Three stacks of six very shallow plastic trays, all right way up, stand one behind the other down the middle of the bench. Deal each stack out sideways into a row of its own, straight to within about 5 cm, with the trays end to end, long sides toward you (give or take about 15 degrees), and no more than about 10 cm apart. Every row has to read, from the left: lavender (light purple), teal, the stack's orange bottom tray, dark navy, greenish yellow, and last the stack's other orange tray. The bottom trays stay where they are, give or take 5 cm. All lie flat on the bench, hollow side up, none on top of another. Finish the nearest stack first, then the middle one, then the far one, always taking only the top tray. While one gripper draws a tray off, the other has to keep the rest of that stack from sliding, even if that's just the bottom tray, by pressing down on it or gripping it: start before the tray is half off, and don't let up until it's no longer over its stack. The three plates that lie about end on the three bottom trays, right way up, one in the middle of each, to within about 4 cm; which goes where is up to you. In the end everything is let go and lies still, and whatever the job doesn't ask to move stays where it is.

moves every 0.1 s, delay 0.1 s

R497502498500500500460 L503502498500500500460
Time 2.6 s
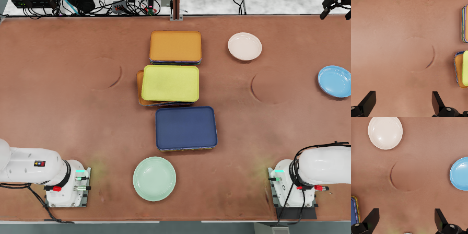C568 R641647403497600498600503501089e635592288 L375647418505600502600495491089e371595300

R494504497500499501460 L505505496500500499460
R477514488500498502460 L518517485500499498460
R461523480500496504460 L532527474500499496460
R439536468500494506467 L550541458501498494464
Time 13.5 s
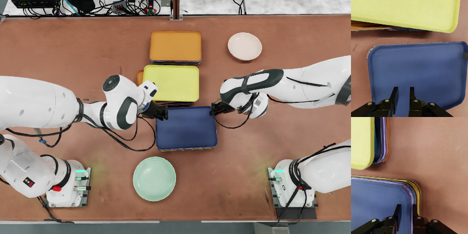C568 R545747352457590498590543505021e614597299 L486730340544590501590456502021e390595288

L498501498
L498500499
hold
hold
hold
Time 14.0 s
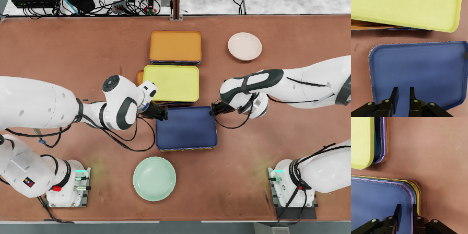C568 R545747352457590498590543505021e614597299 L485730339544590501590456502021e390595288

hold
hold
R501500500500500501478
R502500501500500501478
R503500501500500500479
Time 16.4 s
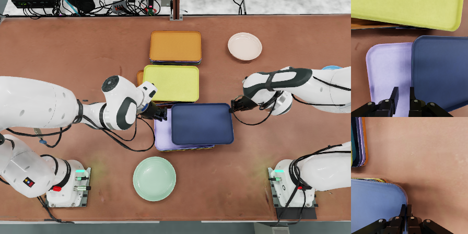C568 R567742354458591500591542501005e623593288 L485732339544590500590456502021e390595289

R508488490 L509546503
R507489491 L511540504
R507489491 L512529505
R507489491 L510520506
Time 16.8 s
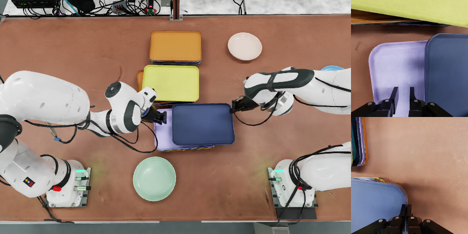C568 R567742353457590500590543501005e623592287 L484742338543590500590457501021e396598296

R507489493 L509515505
R506489497 L507512504
R503490500 L506512503
R500493501 L505513502
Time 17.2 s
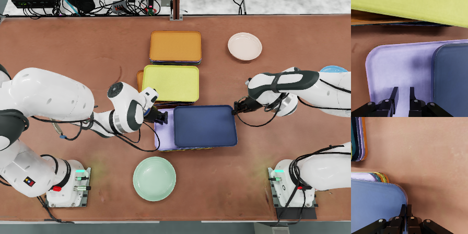C568 R570740351456590498590544502005e625592283 L485744339544590500590456501021e398600299

R498496501 L505514503
R498500501 L505515503
R498502501 L506515503
R498503501 L506515503
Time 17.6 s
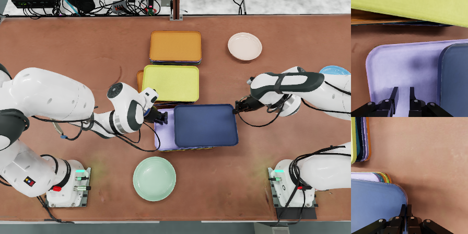C568 R570738351456590499590544502005e626592281 L485744339544590500590456501021e398600299

R498503501 L506515503
R498503501 L505515503
R498503501 L505515503
R498503501 L505515503
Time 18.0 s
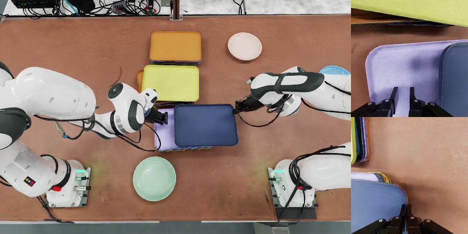C568 R570738351456590499590544502005e626592281 L485745339544590500590456501021e398600300

R498503501 L505515502
R498503501 L505515502
R498503501 L505515502
R498503501 L505516503
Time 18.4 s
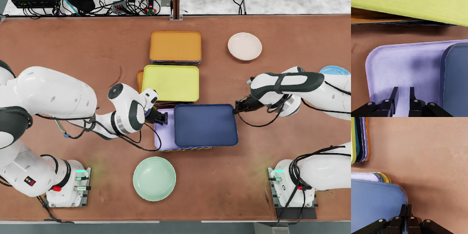C568 R570739351456590499590544501005e626592281 L485746339544590500590456501021e399601301

R498502501 L505515503
R497501502 L505514503
R498500502 L505513502
R498500502 L505513502
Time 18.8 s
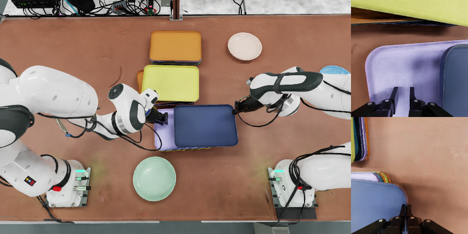C568 R569739351456590498590544501005e626592282 L485746339544590500590456501021e399601302

L505512502
L504512502
L504512501
L503511500
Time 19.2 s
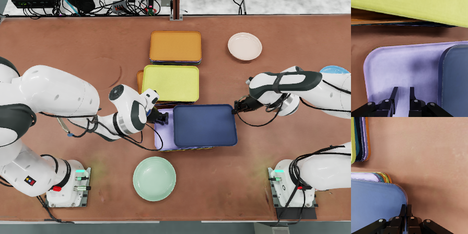C568 R569739351456590498590544502005e625592282 L486748340544590501590456501021e400602303

L501507500
R500500500 L500500500
L500500500
hold
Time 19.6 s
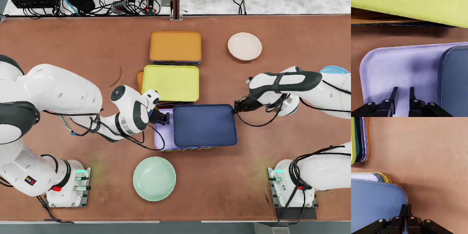C568 R569739351456590499590544502005e625592282 L487748340544590501590456502021e401603304

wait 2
L498500499
L498501499
L498501499
L498502499
L498503498
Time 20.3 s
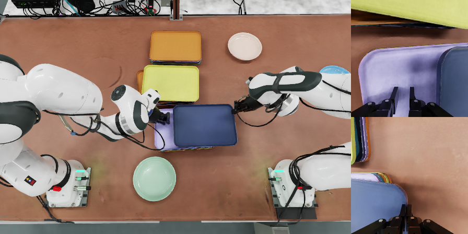C568 R569739351456590499590544502005e625592282 L487748340544590501590456502021e401603305

L498503498
L498504498
L498504498
L498505498
L498505498
L498505498
L498505498
L498505498
L498505498
L498505498
L498505498
L498505498
R503498502 L498505498
R506496505 L498505498
R523487516 L498505498
R539478527 L498505498
R560470535 L498505498
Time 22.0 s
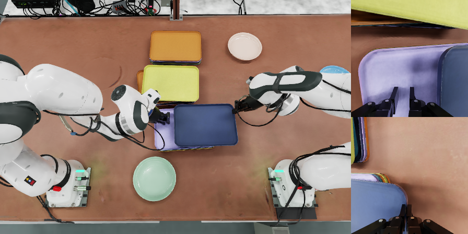C568 R573739353458591499591542502005e627592282 L487748340544590501590456502021e401603305

R572463537 L498505498
R580467526500500503495 L498505498
R583473513500500503495 L498505498
R582489494501498503495 L498505498
